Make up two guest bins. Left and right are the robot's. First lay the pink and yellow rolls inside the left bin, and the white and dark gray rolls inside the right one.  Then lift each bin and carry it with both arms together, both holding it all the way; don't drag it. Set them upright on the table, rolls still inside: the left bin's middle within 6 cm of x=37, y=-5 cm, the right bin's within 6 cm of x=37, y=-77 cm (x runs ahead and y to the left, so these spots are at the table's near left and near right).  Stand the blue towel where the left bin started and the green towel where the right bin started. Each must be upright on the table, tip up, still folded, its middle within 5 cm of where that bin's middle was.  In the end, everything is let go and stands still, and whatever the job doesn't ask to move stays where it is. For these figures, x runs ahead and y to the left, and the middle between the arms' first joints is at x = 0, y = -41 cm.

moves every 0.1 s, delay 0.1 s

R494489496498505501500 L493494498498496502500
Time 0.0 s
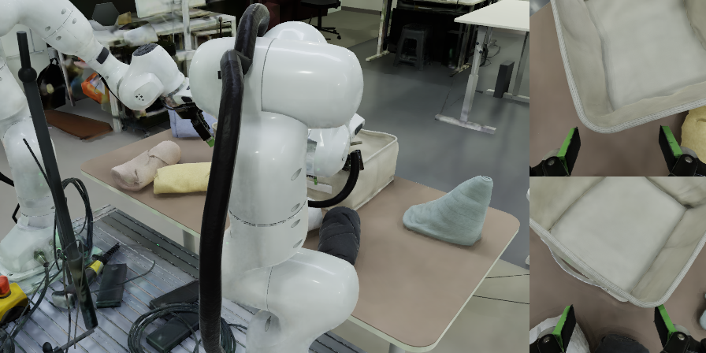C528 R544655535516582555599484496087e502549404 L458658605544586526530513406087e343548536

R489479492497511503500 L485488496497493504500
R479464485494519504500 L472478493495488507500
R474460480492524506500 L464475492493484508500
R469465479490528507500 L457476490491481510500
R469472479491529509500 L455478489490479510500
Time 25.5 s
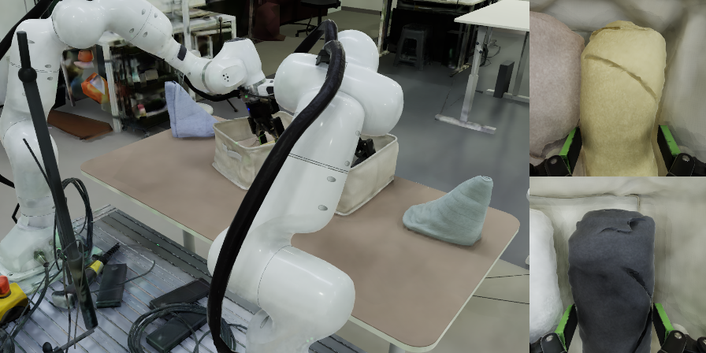C528 R564669568527596495572476435087e531570458 L506666602531595493557476421087e385559560

R495485501 L495491500
R491470500 L492480501
R489461500 L490473503
R483448502 L486463503
R478441504500500501500 L484457504
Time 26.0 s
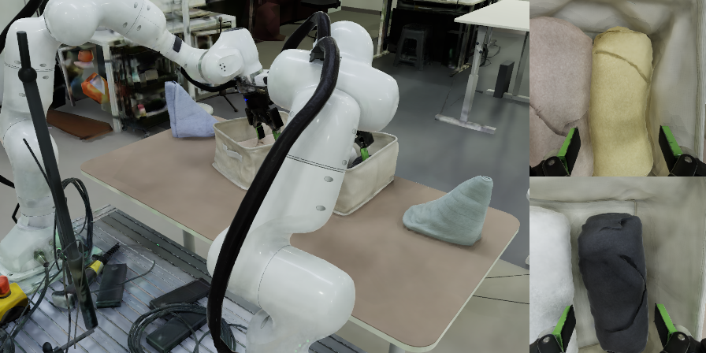C528 R560653570528596495572476435087e528567456 L503656602531595493557476421087e381557558

R469441507503502501500 L482451511501500502500
R464445510505504501500 L482450518502500504500
R455457514508505501500 L484457530504500507500
R450463517509506501500 L485462537505500508500
R444487518511507501500 L485480544506500509500
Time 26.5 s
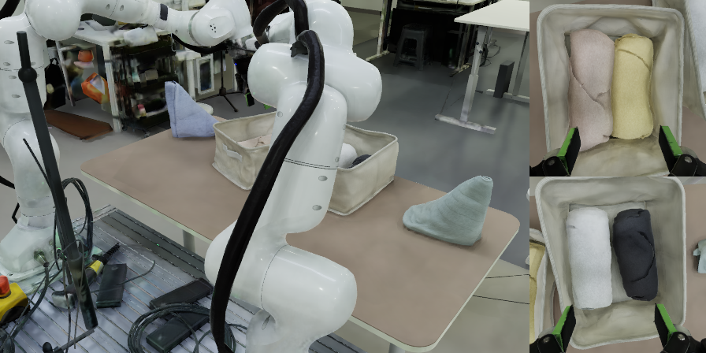C528 R539626577526596505567485428087e520564454 L494632613524597498558484420087e375554557

R441505520511508501500 L485494546506500510500
R449521518510506500500 L487507540506500509500
R460521515509505499500 L490508533505500507500
R476515510506504500500 L493505520503500504500
R485510505503502500500 L494502514502500503500
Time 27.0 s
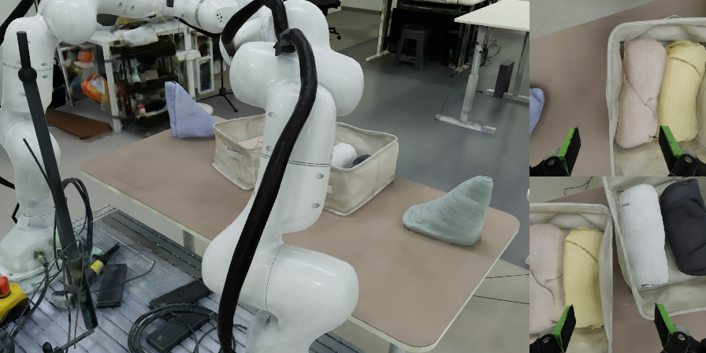C528 R513633585526595518559499419087e514563454 L488633631511599506559498419087e380557562

R496502502 L497499507
L498499503
L499499501
L498499501
L498499501
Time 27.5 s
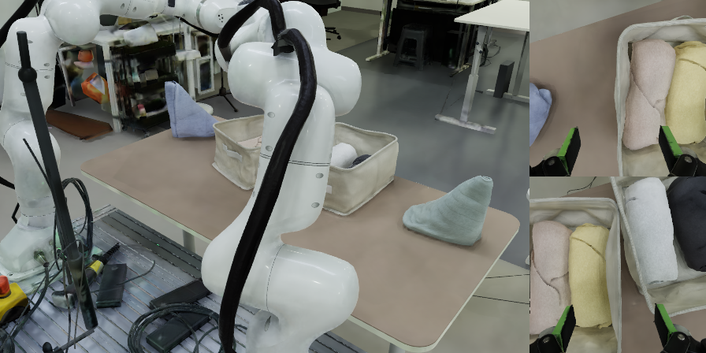C528 R512633586527595518558499419087e513563455 L488634633510599507559499419087e381558563

L498499501
L499499501
hold
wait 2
R499507499500500500460 L500506501500500500460
R498513498500500500460 L500513501500500500460
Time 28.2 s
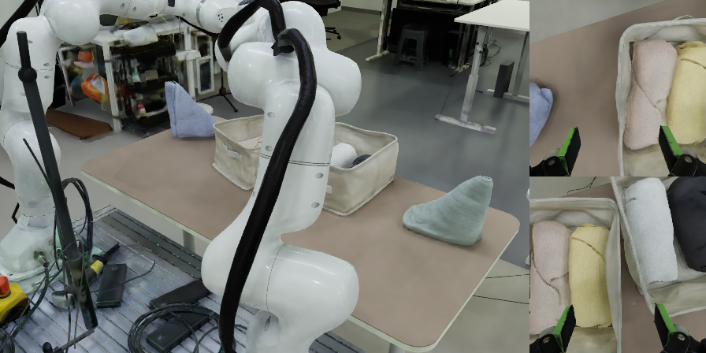C528 R512634586527595518559499419084e513563455 L487634633509599507559500419084e381558563

R498517497501500500460 L501518502500501500460
R498516497501501500460 L502518502500501499460
R499515496500501500463 L502516501500500499465
R499516497500500500472 L501516501500500500475
R499518500500500500482 L502519500500500500485
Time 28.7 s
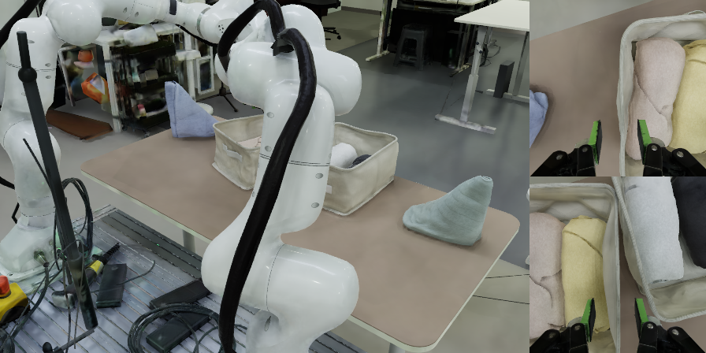C528 R511643584526595518558500419037e513563455 L487643633509599507559500419033e382559564

R499521500500500500491 L502521501500500500495
R500521501 L501522500
R500521501 L501521500
R500517501 L501517501
R499514501 L501515501
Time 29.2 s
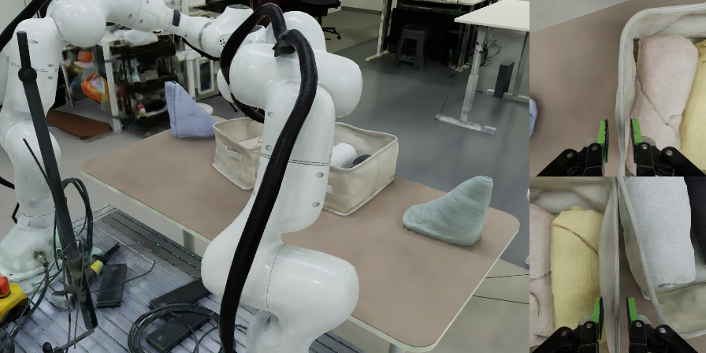C528 R511653584526595518559499419028e514564456 L487653633509599506559500419028e383560565

R500507500 L501507501
R500503500 L501502501
hold
hold
hold
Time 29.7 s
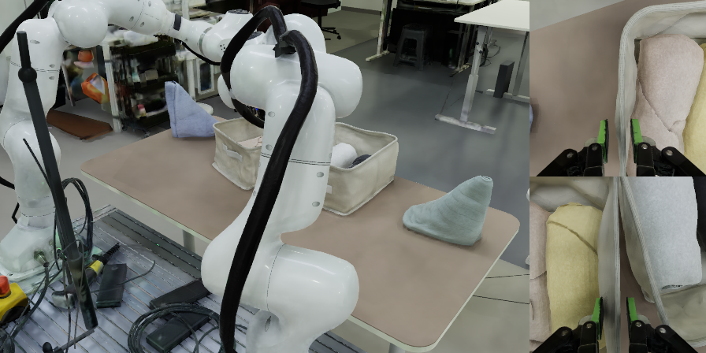C528 R511655584526595518558500419028e514565457 L487655634509599506559500419028e384561566

hold
R500499501500500500472 L500501500501500500472
R500499501500500500472 L500500500500500499472
R500500500500500500475 L500500500500500499475
R500501499500500500481 L500499500500500500486
R501501498500500500482 L500499500500501500489
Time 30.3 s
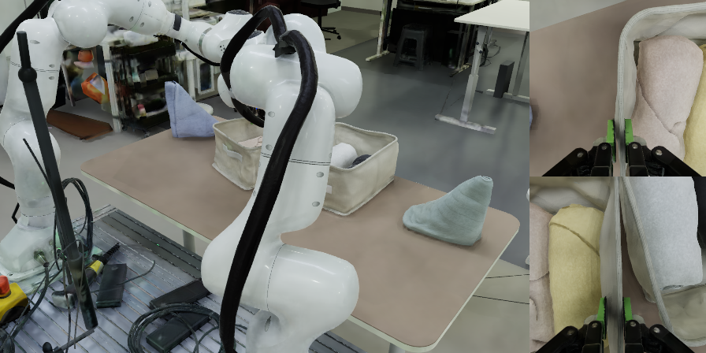C528 R511654584526595519558500419019e514565457 L488655633510599507559500419012e384560566

R501501498500500500482 L500499500500501500489
R498489500 L497487502500500500489
R496476502 L495475503
R489465503499496500490 L481463501500495500490
R484464503499491500490 L468462496500491500490
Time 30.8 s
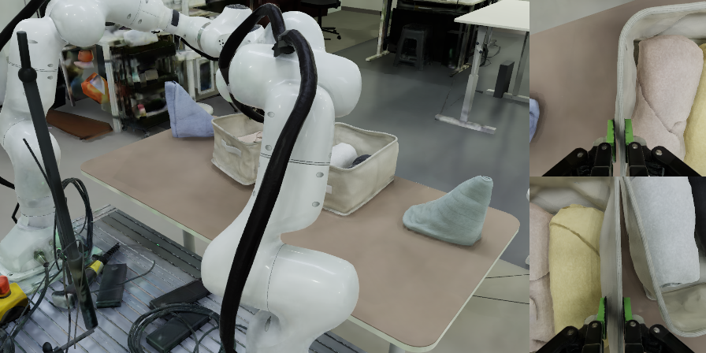C528 R509646586526594520561500420019e513564456 L485647634509599507561500420012e378558562

R474480504499482500490 L444477486500482499490
R469493504499475500490 L428490477500475499490
R460503504499476501490 L423499474501476499490
R458502505500480500490 L429497477502480499490
R452501503500486500490 L434497484501487499490
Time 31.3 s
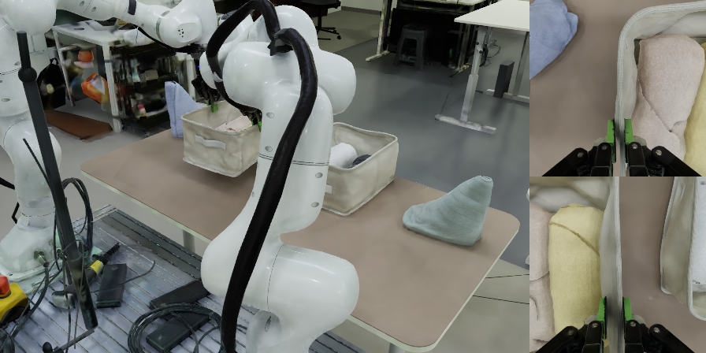C528 R491641588517595528586500449019e510563455 L450642623505599509586500449012e356549545

R447502501500492500490 L436499489501492499490
R444503498500496500490 L439499493501496499490
R444503497 L440498494501498499490
R443502497500499499490 L440498495501498499490
R443502498 L440498495
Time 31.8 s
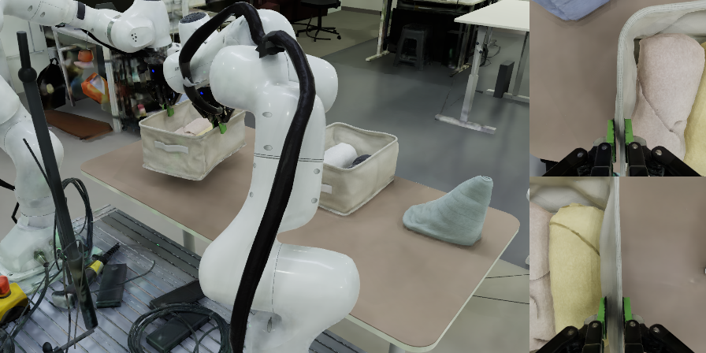C528 R460642586514594530590500457018e503566459 L416643618505599510590500457012e334551527

R447504498499499499490 L444499496
R452505499 L449500496501499500490
R471516500500499500490 L469511498
R487526501 L485521500
R501527502 L500523502
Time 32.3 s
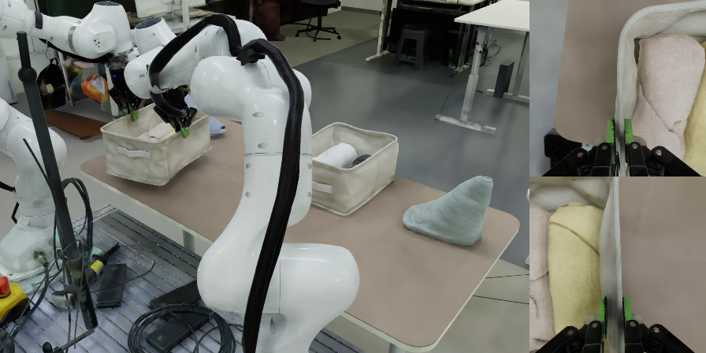C528 R440648585513595529591500459018e495572465 L395649615504599510591500459012e323556515

R501520502 L501516503
R501511501 L501507503
R501509501 L500506502
R501506501 L500503502
R501505501 L500502501
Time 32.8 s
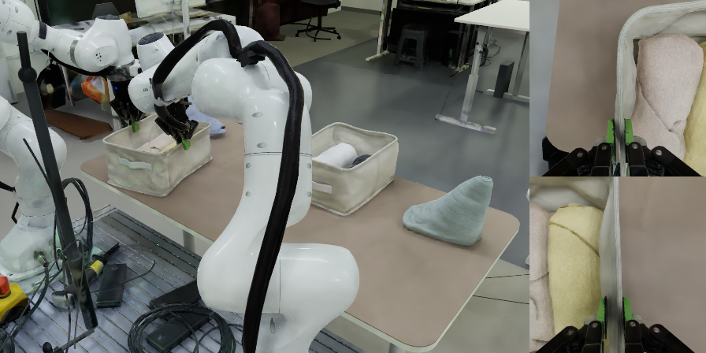C528 R440654585513595530591500459018e495573466 L395655616505599510591500459012e324555516

R501503501 L500499501
R501502501
R501502501
R501502501
R501502501
R501502501
R501502501
R501502501
R501502501
R501502500
R501502500
R501502500499500499514 L500499501500499499518
R501502500499500499512 L500499500500499499518
R501502500499500499512 L500499500500499499518
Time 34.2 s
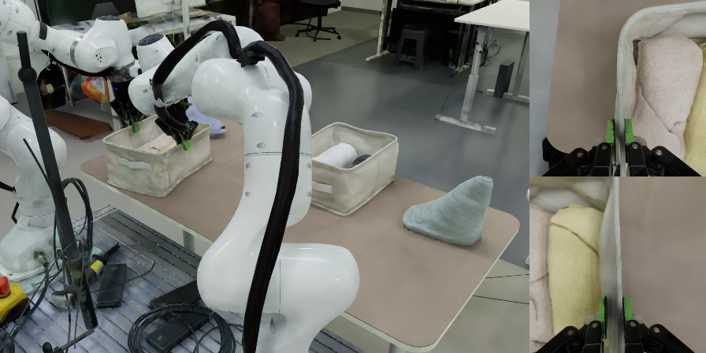C528 R440655585514595529591499459026e495573466 L395653617506599512591500459021e324555516

L499504496499500501509
R498484501 L501492499
R499473501 L501477500
R505462497 L506465498
R511461496 L512462495500501500500
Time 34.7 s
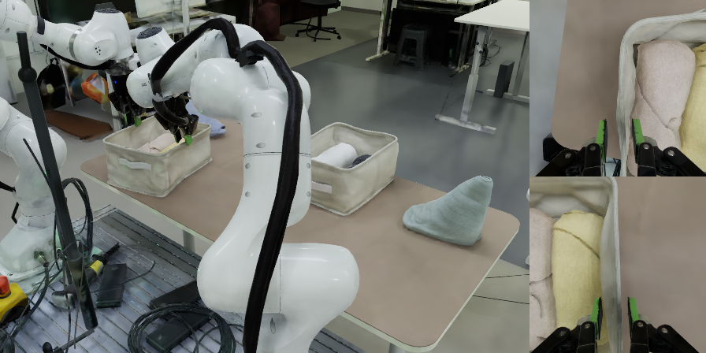C528 R441646585514594529591499459031e496571464 L396646617505599512591500459030e324555516

R532476493499502502500 L534477492501502499500
R548490489498503502500 L550492490501502499500
R562501486497502502500 L563504489501502499500
R561499485498502502500 L566502491502502499500
R561498484498503502500 L566499490502502498500
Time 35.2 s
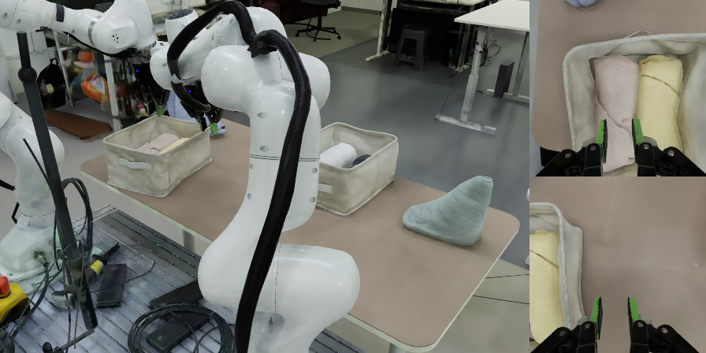C528 R466640581514596525589499454031e503563455 L422640612508599514589500454030e331552523

R562499485498503502500 L565499489502502498500
R561499486498503503500 L565500490502503499500
R561498486498503503500 L565500490502503499500
R561499485498502502500 L566500490502502499500
R560499486498502502500 L564500492502502499500
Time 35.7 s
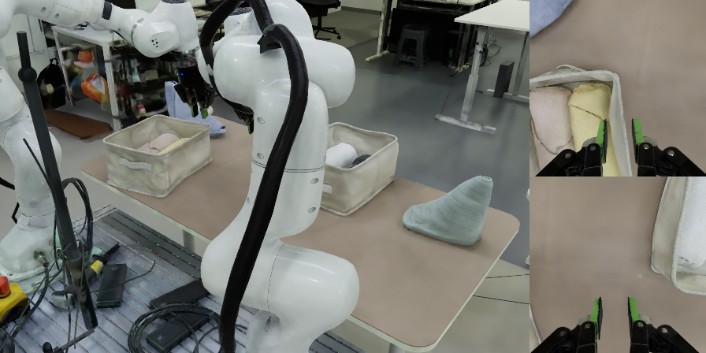C528 R501639574512597520586500448031e510557444 L456639606512598518586499449030e348548535

R561498487498503502500 L565500491502502499500
R562498487498503502500 L565500491503502499500
R561498486497503502500 L565500491503502499500
R560499486497503502500 L566500491503502499500
R561498487498502502500 L565499492502502499500
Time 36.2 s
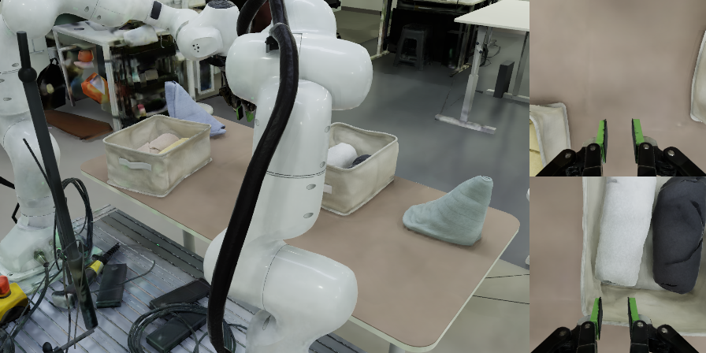C528 R535639567511598515582500443031e515555440 L491639601516596521583499445030e370552548

R561498488498502502500 L565499492502502500500
R561498488498503502500 L565499491503503500500
R560498489497503502500 L566500491503502499500
R552498491498502502500 L557499492502502499500
R545498493498502502500 L548499495502502500500
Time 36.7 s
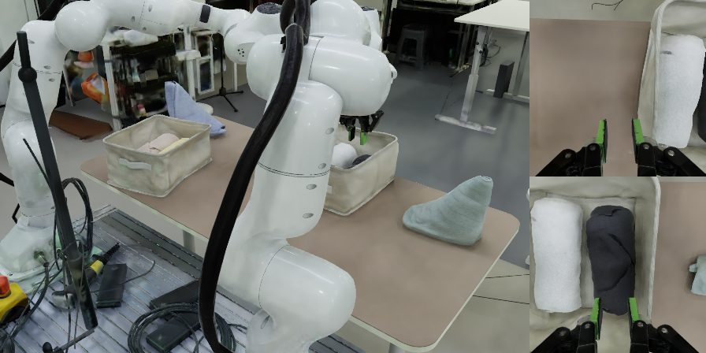C528 R568639560509599511578499438031e522557441 L525640596519595524580499440030e392563558

R527498496 L531498498
R516498498 L520499498
R504499500 L507499500
L502499501
hold
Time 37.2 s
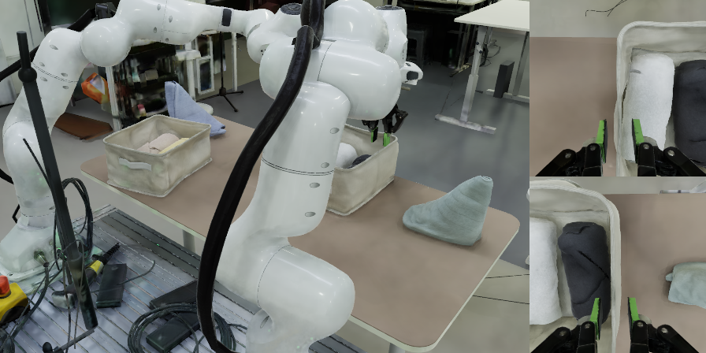C528 R577639559509599510578499437031e526559443 L534639595520595525579500439030e403572560

R499499501
R499499501
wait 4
R501509501 L499510500
R501518501 L498519500
R501524501 L499524500
R502522500 L500521500
R501519499 L500519500
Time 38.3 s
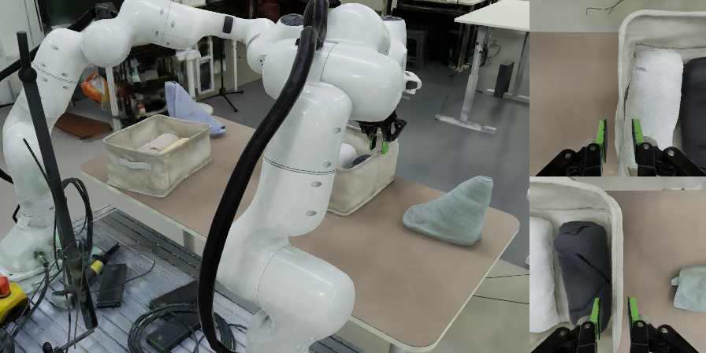C528 R576647559508599509578500438031e527560444 L533647595519595525580500440030e403572560

R501520500 L500520500
R501518500 L500518500
R501514500 L500514500
R501507499 L501506500
R500502500 L501502500
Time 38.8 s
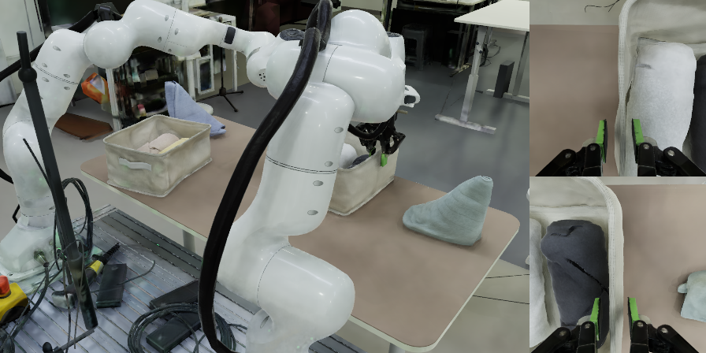C528 R577654559507599510578500438031e528561445 L533655595519595525580500440030e404573560

hold
hold
hold
hold
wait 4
R500500499500500500469 L500500500501499500470
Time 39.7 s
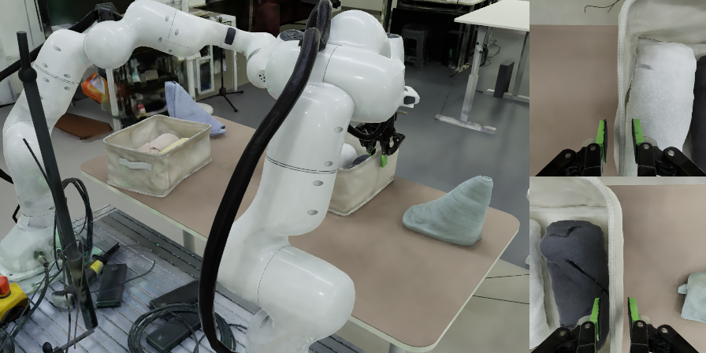C528 R577654559508599510578500437031e528561445 L533655595519595525580500440030e404573560

R500500499500500500469 L500500500501499500470
R500499500500500500473 L500499500500500500473
R500499500500499500482 L499499501500500500484
R499499501500499501487 L500499500499500499487
R499499501500499501487 L501499499499500499487
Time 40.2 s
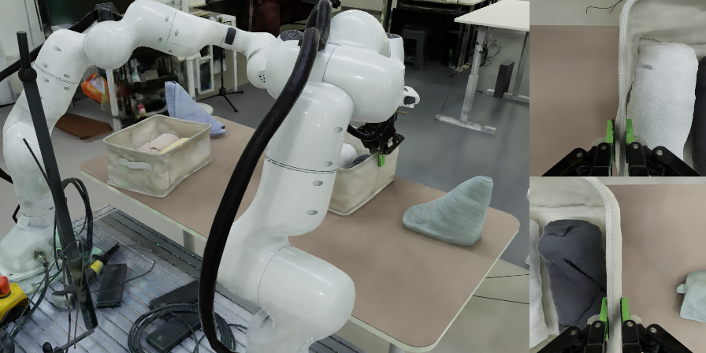C528 R577654559508599509578499438014e527560445 L533655595519595526580501440013e404573560

R499488501500500501487 L501488500500500499487
R499477501 L501477500
R496466492 L498466491
R493464484 L495465482
R488477466 L490478464
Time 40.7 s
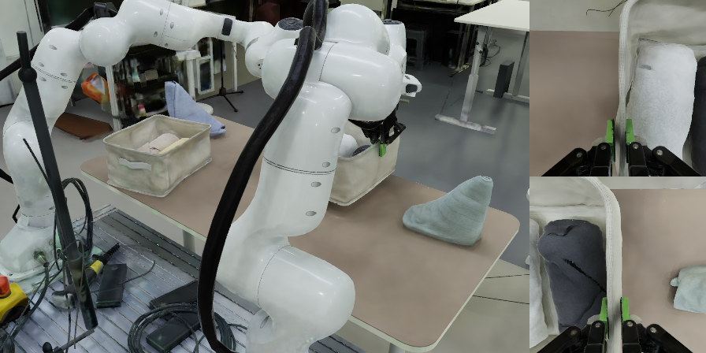C528 R576643556508599509578499438014e524557440 L532644592520594526580500440013e401570558

R484491454 L485491452
R481501444 L482501443
R481500446 L483500445
R481499448 L483499447
R481500448 L483500447
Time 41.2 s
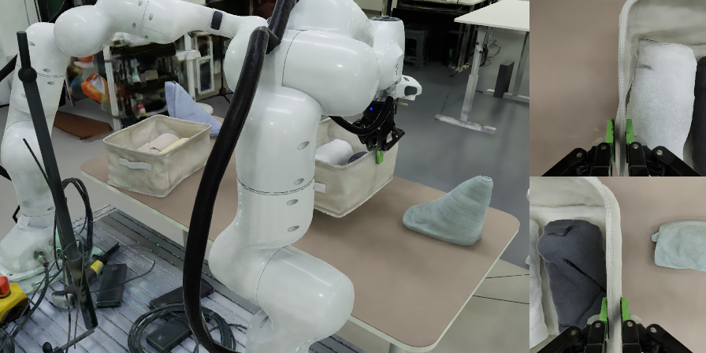C528 R568640529508599508578499438014e510550420 L524641565519595526580500440013e393562549

R483499447 L485500446
R484499447 L486499446
R491500446 L493500445
R498501445 L500501445
R509501446 L511501445
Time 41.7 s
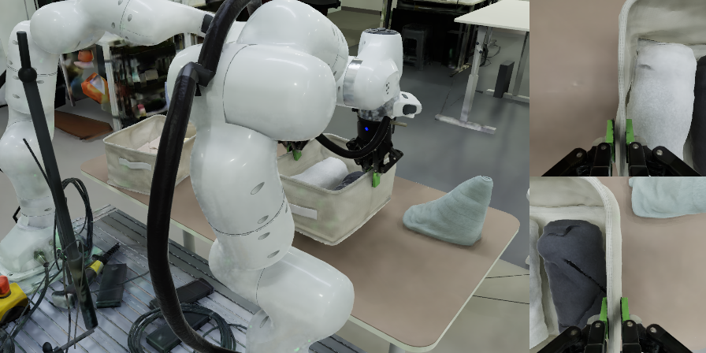C528 R563641500508599509578499438014e494550398 L519642536520595526580500440013e391560541

R516501447 L518501447
R524501450 L526502450
R527502451 L530502452
R525504459 L528505459
R521506465 L523507465
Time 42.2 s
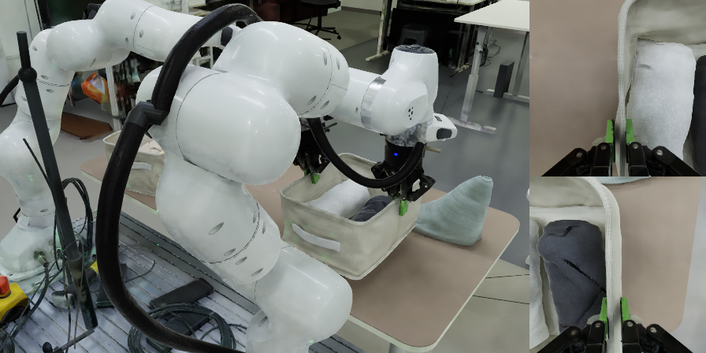C528 R575643474508599509578500438014e487554387 L531643510520595526580500440013e403569535

R511516482 L513517482
R504524493 L507525493
R500523501 L502524501
R500515501 L502517501
R500508500 L502509501
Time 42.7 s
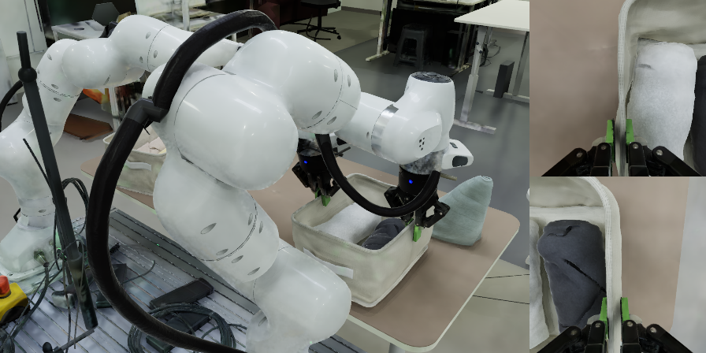C528 R578652469508599509578499438014e487554387 L534653505519595526580500440013e410577531

R499507500 L501508500
R500504501 L502505501
L502502501
L502501501
L502501501
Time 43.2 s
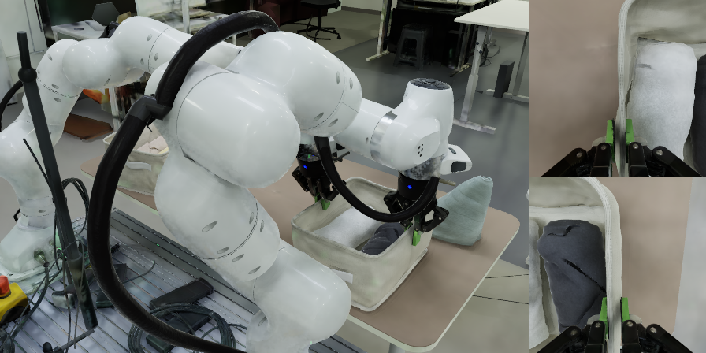C528 R578654469508599510578500438014e487554388 L534655505519595526580500440013e410577531

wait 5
R499500500500500500540 L500501500500500500540
R499500500500500500540 L500501500500500500540
R499499500500500500540 L500500500500500500540
R502499498499500499540 L497498500500500501540
R502495497499500499540 L497485499500500501540
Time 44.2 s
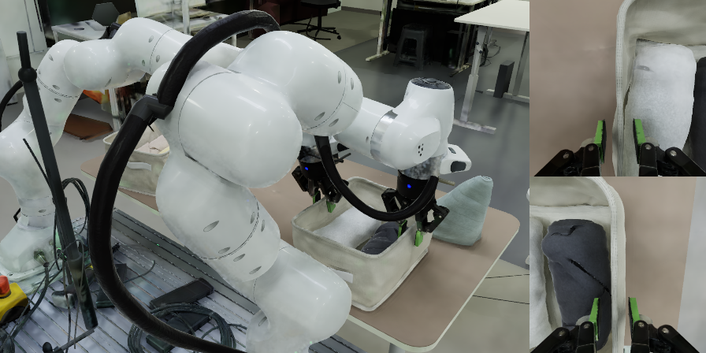C528 R577654469507599510578500438041e487554387 L535655505520594526580499440043e410577531

R501492498500500499540 L498476499500500501540
R501485499500500499537 L495464504500501501534
R500482499500500500528 L492462509499502501525
R501477500499499500519 L482474527498504502515
R501475501499499500511 L473488541498506503506
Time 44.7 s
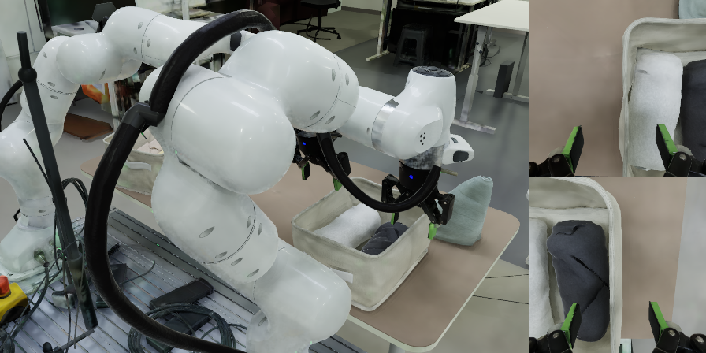C528 R578646469508599510579500438085e486554386 L532639510520595525578501438087e404571533

R504478504499496500500 L465499551497507502500
R506482506500494500500 L463497550497508501500
R510489508499491499500 L462497551497508502500
R512493509499489499500 L463497551497508502500
R514496512499488499500 L465498551497508502500
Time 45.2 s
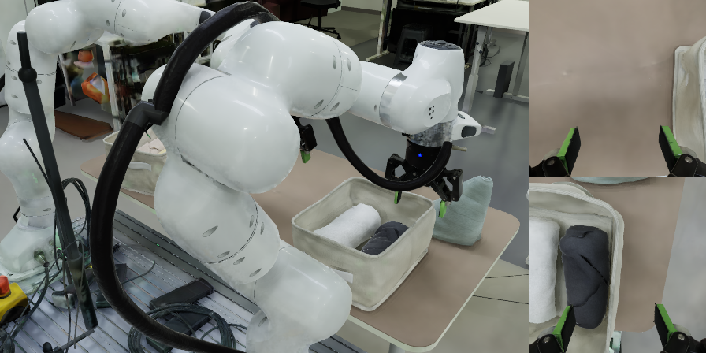C528 R581638472508599510586498449087e489554387 L514637538519596519569501428087e384556541

R516495513499487499500 L464497551497508502500
R517495514499485499500 L464496551497508502500
R517495515499484499500 L464496552497508501500
R518495514499485499500 L464497551497508501500
R518494515498485499500 L464497550497508502500
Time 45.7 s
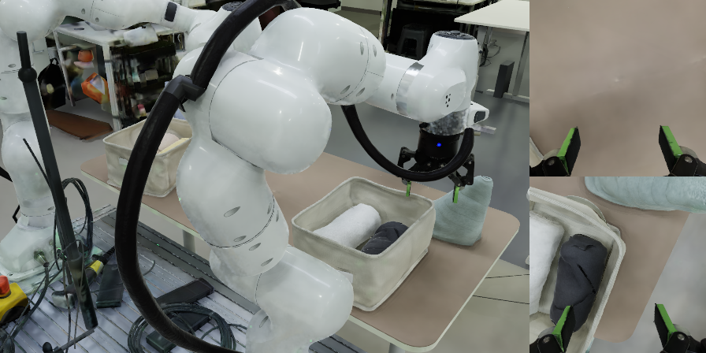C528 R589635479507599510597496475087e498551393 L495635566518598513558500419087e367550542

R517494515498484499500 L465496551497508502500
R517494514499484499500 L465496551497508502500
R517495514499485499500 L465496551497508502500
R517495514499485499500 L465496550497508502500
R517495516499485499500 L466496550497508502500
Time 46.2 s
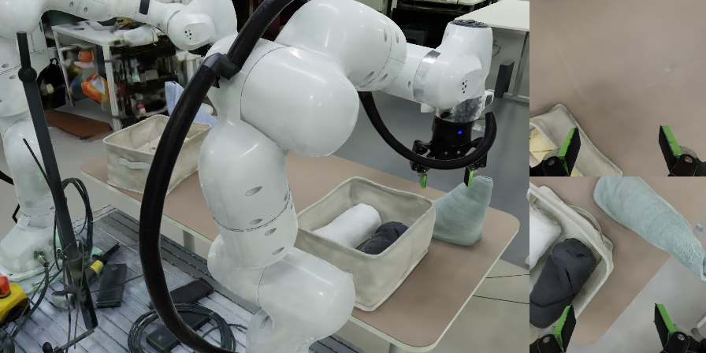C528 R597632487506599510600493504087e506549400 L477633594515599506546499411087e358548543

R517494515499485499500 L465496551497508502500
R516494514499484499500 L466496551497508502500
R516494515499484499500 L466495551497508502500
R517495515499485499500 L467495551497508502500
R517495515499485499500 L468495551496508502500
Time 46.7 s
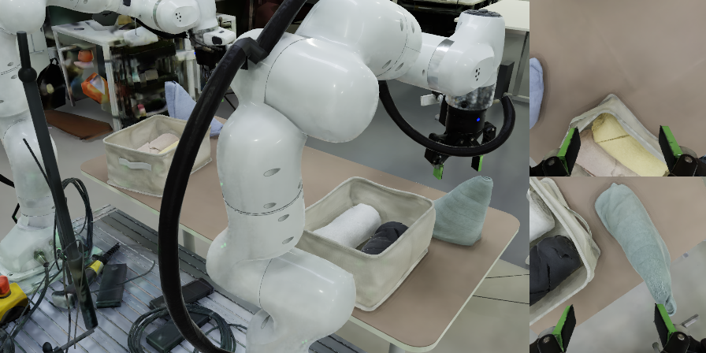C528 R605629494506599510594491533087e513549409 L457631622512599501533497406087e357549548

R517495515499485499500 L468495552496508501500
R517494515498485500500 L468496552497508501500
R516494514498486500500 L467496552497508502500
R515495514499487499500 L468495551497508502500
R512497510500489499500 L469494552497508502500
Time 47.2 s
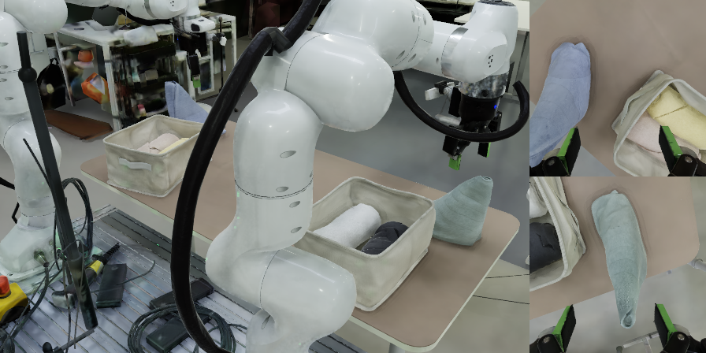C528 R613626501505599509581491557087e519550418 L439629650508600494519493402087e362551558

R510497509500490500500 L468495551497508502500
R508497508499492500500 L473495544497506501500
R507498507499494500500 L478496538498505501500
R505499504500496500500 L486497524498504501500
R504500502 L491497515499503500500
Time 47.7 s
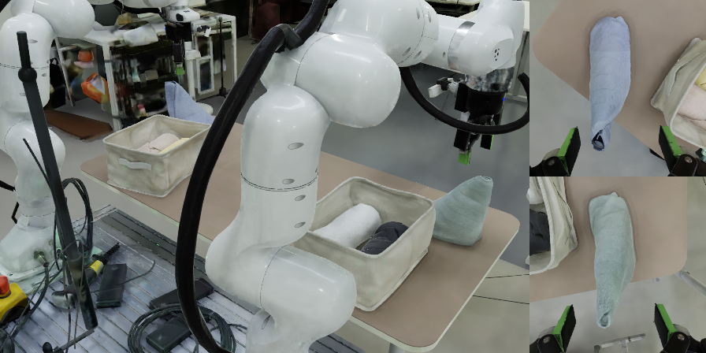C528 R617625505504600509573491568087e522551422 L425627672504599491509490401087e368556570

R502500501 L498498505
hold
L501500498
hold
hold
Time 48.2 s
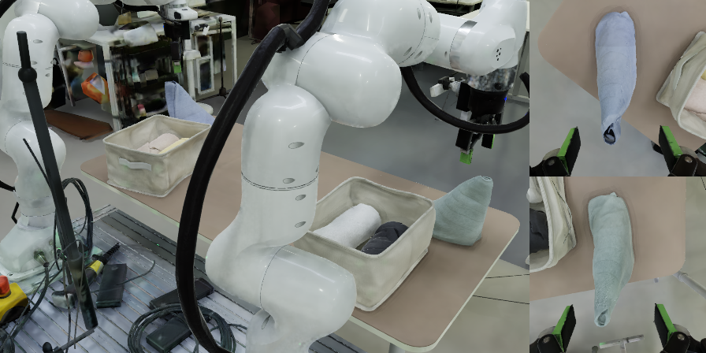C528 R617625505504599509573491568087e522551423 L424626673504599490507490401087e371558573

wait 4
R500509501496499496500 L501509500499499505500
R499517501493498492500 L501517500499498511500
R498532503491499490500 L503530501499498514500
R499539501492499491500 L504536502499498512500
R501539499496500494500 L499537502499499507500
R501535500 L499534502
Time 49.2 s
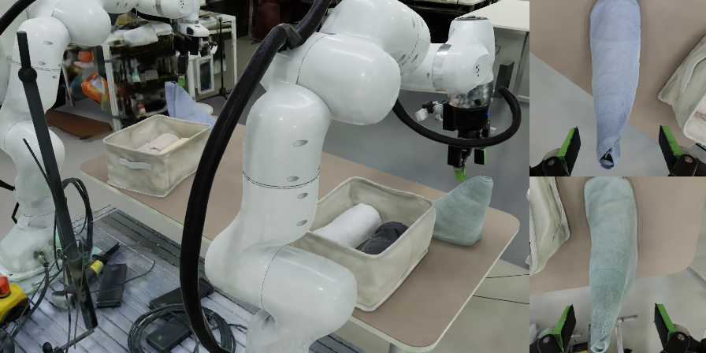C528 R617640506517599497570490571087e522552425 L425642673487598487512488401087e376562576

R500528499 L499528500
R501526499 L499526500
R500520500 L500519500
R500515500 L501515501
R500506500 L501506501
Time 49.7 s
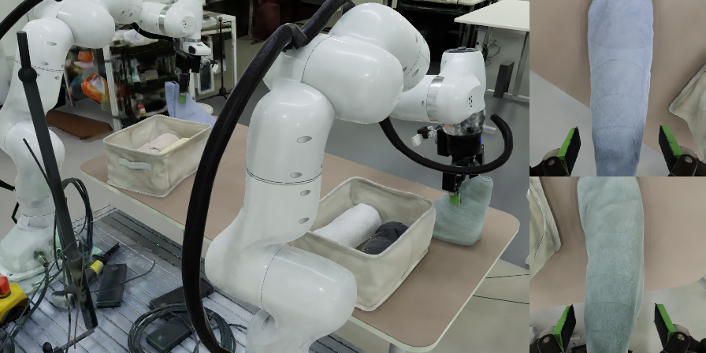C528 R617652506517599497570490571087e524553428 L424654673487598487512489401087e378563578

L501502501
hold
hold
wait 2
R500499499500500500460 L500500500500500500460
R500499499500499500460 L500500500500500500460
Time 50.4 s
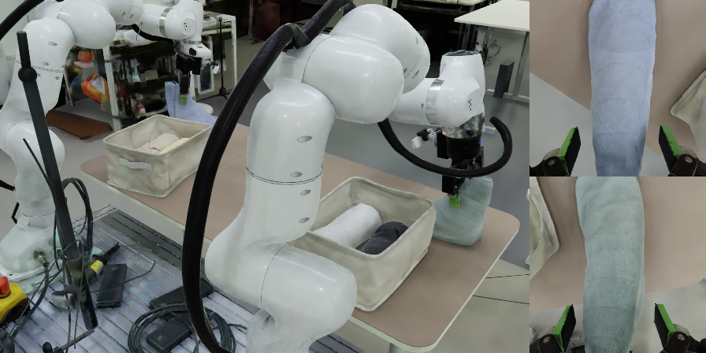C528 R617653506517598498570489570084e524553428 L425655673487598488512489401084e378564578

R499499500500499500460 L500499500500500500460
R499500500500500500460 L500499500500500500460
R500500500500500500460 L500499499500500500460
R501500500500500500460 L499500499500500500460
R500490500500500500460 L500489499500500500460
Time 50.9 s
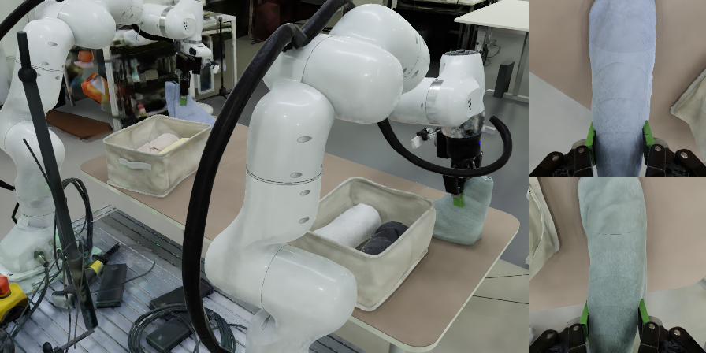C528 R617652506517598498570489571047e523553427 L425654673487598488512489401048e378563578

R499480500500500500460 L501479499500500500460
R491475509500501500460 L513475493500499500460
R483479517499501501460 L523481487
R473491530499502500490 L539493479500498500490
R469497536500503500490 L546497476500496500490
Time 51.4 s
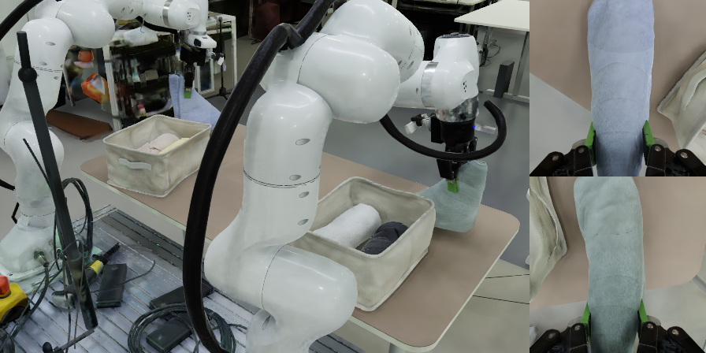C528 R608644514517598497571489569046e521552428 L437646666488598487515489402048e380564576

R465500539500503500490 L549499474500496500490
R466499538500504500490 L548499474
R467497538500504500490 L545498471500497500490
R466498538499503500490 L543498469500496500490
R466500539499503500490 L541499465500497500490
